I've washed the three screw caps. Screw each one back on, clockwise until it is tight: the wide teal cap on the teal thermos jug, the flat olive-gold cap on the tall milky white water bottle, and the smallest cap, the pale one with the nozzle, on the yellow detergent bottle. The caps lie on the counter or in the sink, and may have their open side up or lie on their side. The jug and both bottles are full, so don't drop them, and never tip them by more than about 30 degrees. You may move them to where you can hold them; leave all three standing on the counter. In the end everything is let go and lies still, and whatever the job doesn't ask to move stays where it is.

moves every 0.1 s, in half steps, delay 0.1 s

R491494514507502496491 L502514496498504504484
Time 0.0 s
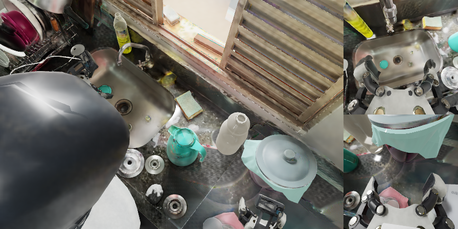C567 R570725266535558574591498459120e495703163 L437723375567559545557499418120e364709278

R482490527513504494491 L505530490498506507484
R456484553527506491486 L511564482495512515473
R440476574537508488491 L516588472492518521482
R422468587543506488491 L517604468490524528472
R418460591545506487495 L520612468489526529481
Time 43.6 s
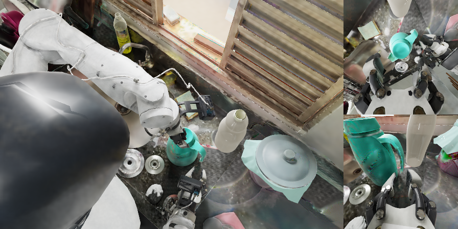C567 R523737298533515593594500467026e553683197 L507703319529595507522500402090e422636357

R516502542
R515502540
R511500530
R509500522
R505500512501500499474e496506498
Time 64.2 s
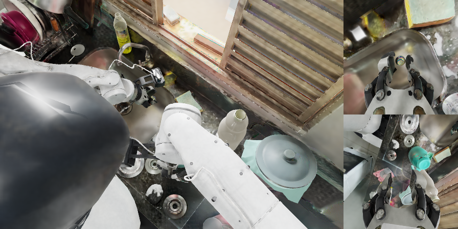C567 R495684289487599502514500599047e550613226 L481745375549582528542505410026e375670354

L517362533506482497490
L509362540506482497490e502474509
L505364541506484497490e505476509
L496368552506482497490
L487372557506482497490
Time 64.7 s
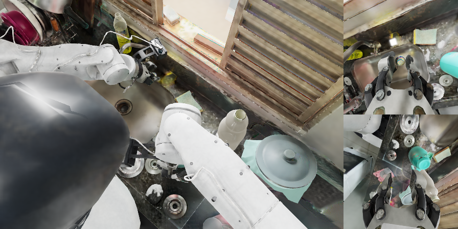C567 R495684289487599502514500599047e550613226 L482713384543582538556508418026e375662357

L474380570504480496490
L464390579502480496490
L447410591502480496490
L437426597500480494490
L424454601497480497490
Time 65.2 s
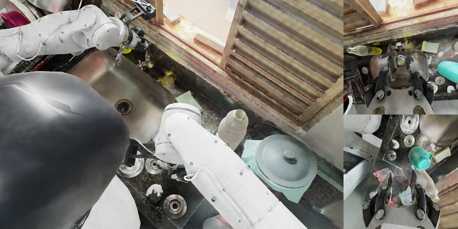C567 R495684289487599502514500599047e550613226 L473691401539580545568508427026e372654357

L418472604496482496490
L412498602494484497490
L409514602494486497490
L412532591493488498490e483514491
L415538585493490498490e492518494
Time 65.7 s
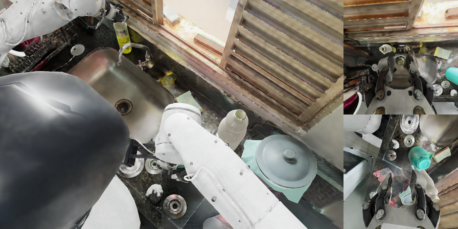C567 R495684289487599502514500599047e550613226 L451689428536581546577502436026e365652354

L439534561494494500490
L457524542496494501490
L482510519
L494504505
hold
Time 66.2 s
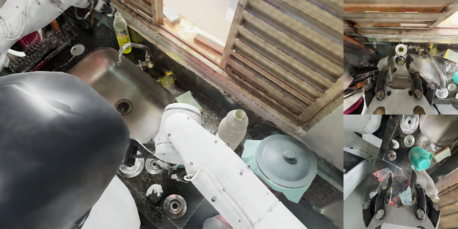C567 R495684289487599502514500599047e550613226 L442694437534583545579500439026e365654354

hold
L505504506
L509506510
L517512519
L521516527
L519520524
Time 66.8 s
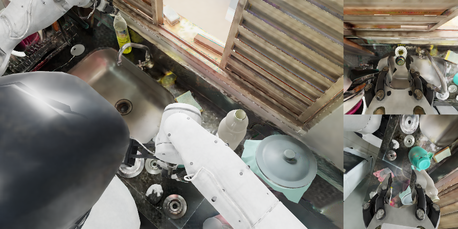C567 R495684289487599502514500599047e550613226 L444697439534583545579500439026e367655355

L513520518
L507514510
L503510506
L500506503
L500504500
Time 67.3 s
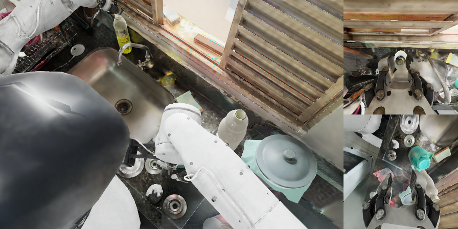C567 R495684289487599502514500599047e550613226 L446700442534583545579500439026e371657357

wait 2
L500506500
L499508499
L499512499
L499512499
L499510499
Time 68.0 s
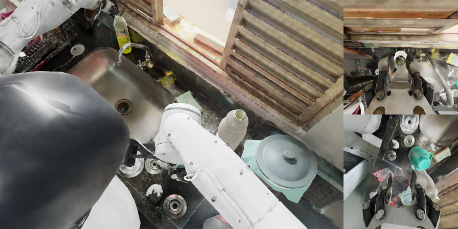C567 R495684289487599502514500599047e550613226 L446702442534583545579500439026e371658356

L499508499
L499508501
L499508501
L497510500
L497512497
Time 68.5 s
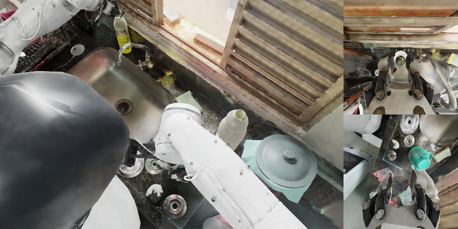C567 R495684289487599502514500599047e550613226 L447703443535582545579500439026e371658356

L500500500500500500490
hold
L500500500
hold
L499500499500500500520
L499500499500500500520
L499500499500500500517
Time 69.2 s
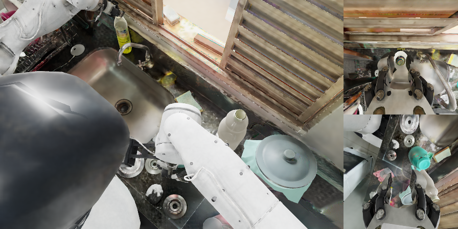C567 R495684289487599502514500599047e550613226 L447703443535582546579500439034e371658356

hold
hold
hold
hold
L500502500501500499518
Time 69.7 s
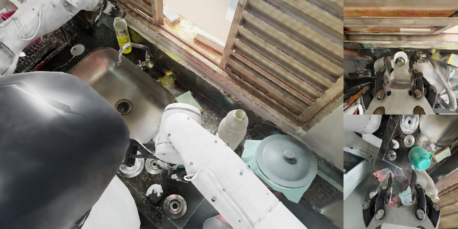C567 R495684289487599502514500599047e550613226 L447703443535582546579500439044e370658356

L500504500504500496518
L499512501516500488527
L499518501524500481518
L495534494531500477518
L497540494537500472510
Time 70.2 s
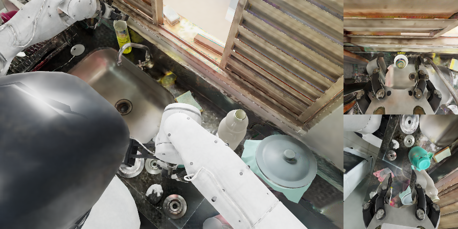C567 R495684289487599502514500599047e550613226 L447705444545567559580500440080e363660352

L495554491538502471505
L495560494538500471500
L495570494537500472500
L497574494537500472500
L496572496532500473500
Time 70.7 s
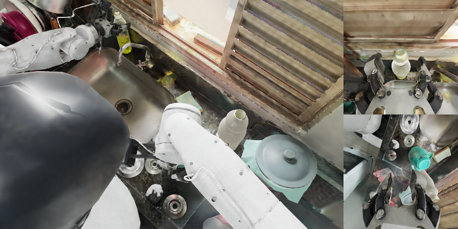C567 R495684289487599502514500599047e550613226 L447716444559525577579500439085e358668346

L497566497531500475500e541592482
L496548501524500481500e538576482
L494538503513498488500
L494512505507498493460
L499504501501500499460
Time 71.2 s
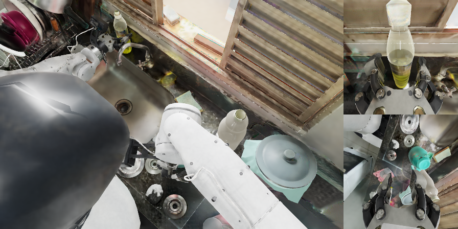C567 R495684289487599502514500599047e550613226 L447726444561502579579500439079e365682344

L499498501500500500460
L499498501500500500460
L500498500501500499460
L500498500501500499460
L500498500500500500460
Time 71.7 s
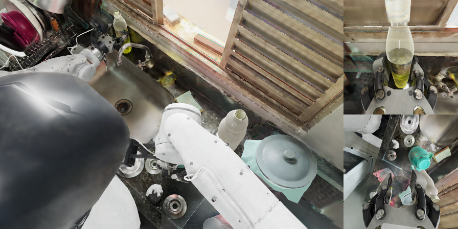C567 R495684289487599502514500599047e550613226 L447727444561501579579500439050e365683344

hold
hold
hold
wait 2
L499492499
L497484497501502499490
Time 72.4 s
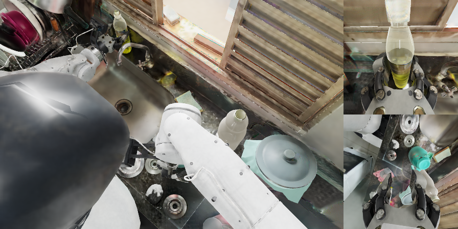C567 R495684289487599502514500599047e549613226 L447727443561502579579500439050e364682343

L491476487
Re489482494 L484472477
Re488480492 L472478455500492500490
R506500500 L462484437500484500490
L461490419500484500490
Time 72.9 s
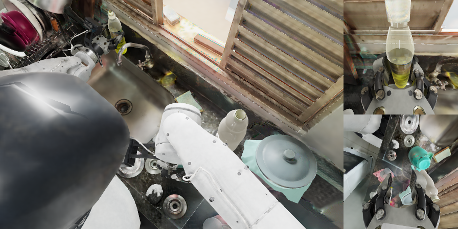C567 R495684289487599502514500599047e548611225 L440722435556501583583500444050e356677341

L460492412500482500490
L464494406499482499490
L467494401499484499490e463484471
Re490486495 L473496395500488500490e467488470
Re490486495 L473500392499492499490
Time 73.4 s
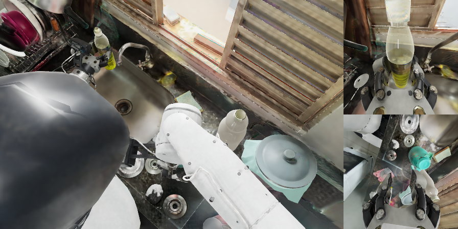C567 R495684289486599502514500599047e548610225 L431720415543501590590500457050e347671336

L487502393
L498502397
L518500395500510500490
L531504388500518500490
L552502399499526499490
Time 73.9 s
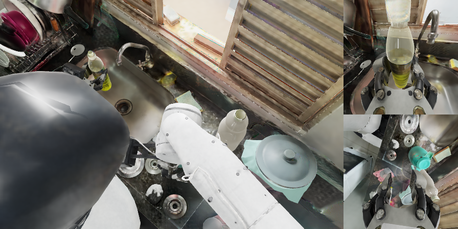C567 R495684289487599502514500599047e547609225 L430720389544501590590500456050e343669331

L565502414497530500490
R501500507 L580498425499540499490
R501500516499502499500 L588496428500548497490e503502503
R505500533496506498500 L587496432501552499490e503500503
R508502544496508498500 L582496436500550500490
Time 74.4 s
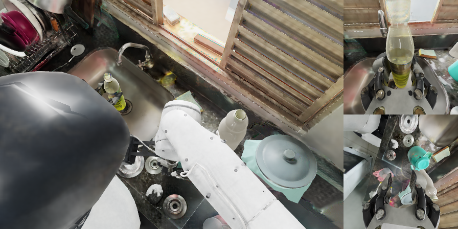C567 R495684291488599502514500599047e546608227 L449721367573501569569499427050e343670332

R511502560494510497500 L589496446500552500490
R512504570493512495500 L599492454501554499490
R513506580495512494500 L601490465503552497490
R513508586496512496500 L605488470503550497490
R511510587497514494500 L604492478503550497490
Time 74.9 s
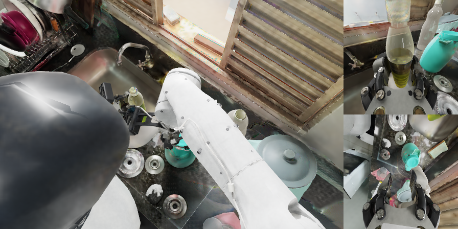C567 R498685310492600498524504597047e538608243 L475721352598503522522499402050e350676335

R513512586497514494500 L606492482503552497490
R513514583499512496500 L601494492503540497490e570566512
R513516583500512494500 L599494496503528497490e577566508
R510518577500510494500e452516557 L588500499500512497490
R509520575502510496500e451520556 L576504501
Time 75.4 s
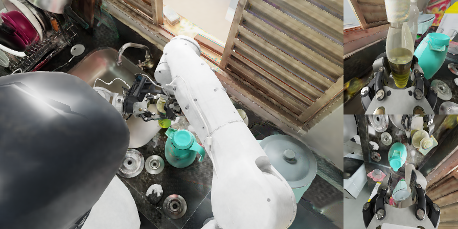C567 R501687329497600498533503594047e530612257 L497722348600502491491499400050e363688338

R512520570502510496500 L551512497
R511522563502508496500 L536514497
R507522550501506499500 L520510501
R507522540501506499500 L510504499
R507520526 L506498500
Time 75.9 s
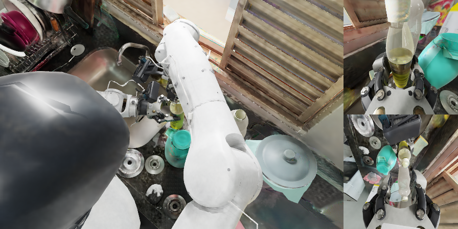C567 R504692344500600500539500592047e521618268 L507725347600502491491499400050e372695338

R503518516 L504496499
R502510509 L504494499
R500504503 L504494499
L504494499
L503494497
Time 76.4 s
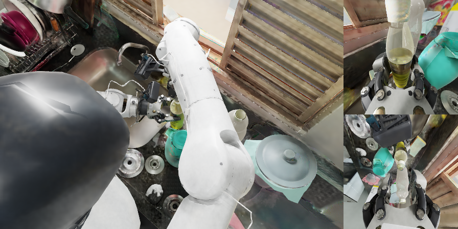C567 R504694347501600500540499592047e519621271 L507726347600502491491499400050e373695338

L501496499
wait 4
L500502500
L500504500
L500508500
L500508500
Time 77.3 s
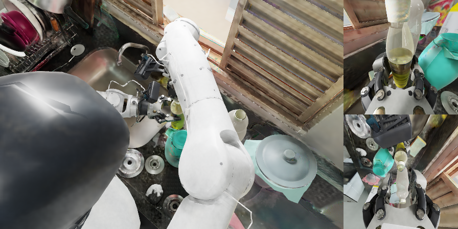C567 R504695347501600500540500592047e519621271 L507725347600501490490499400050e373695338

L500506500
L499506501
L499506501
L500508500
L500506500
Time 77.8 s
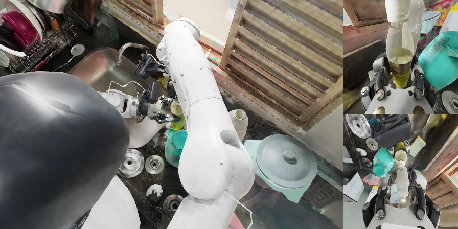C567 R504695347501600500540500592047e519621271 L508727347600501490490499400050e374695338

L500506500
L499506501
L499508501
L499510501
L499512501
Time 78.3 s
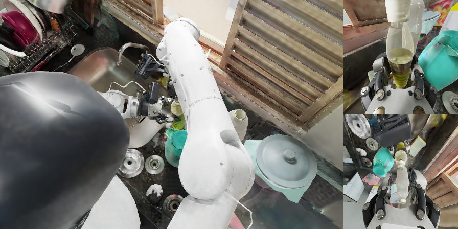C567 R504695347501600500540500592047e519621271 L508727347600500490490499400050e374696337

L497512500
L497512500
L497512500
L497512500
L497512500
L500500500500500500490
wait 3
R500508500
R500514500
R500530497
